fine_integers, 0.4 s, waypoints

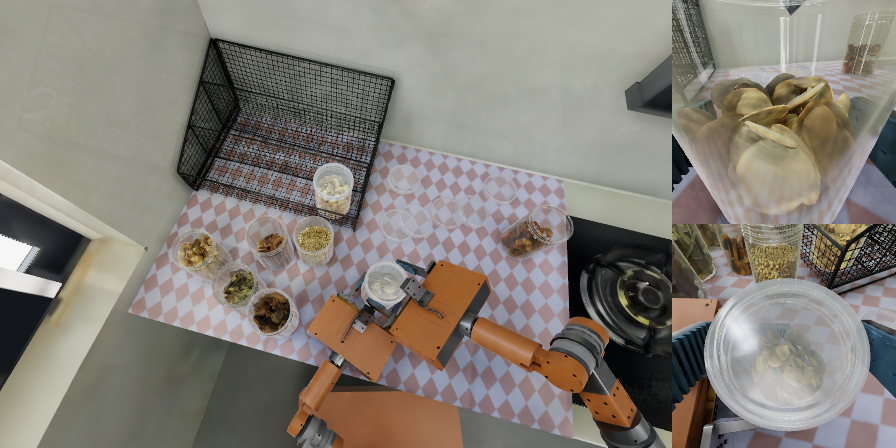R 528 51 110, 51 59 -63, 76 -65 1, 88. L 531 56 38, 81 -58 -11, -58 -81 0, 82. Camera 406 163 704, 39 -2 -92, -2 -100 1
52808,5056,10972,-23107,-10800,-11158,8800,53072,5645,3761,19776,-6309,17698,8214

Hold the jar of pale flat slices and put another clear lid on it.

50707,2688,11591,-23043,-10778,-11314,8800,53072,5645,3762,19791,-6329,17681,7669
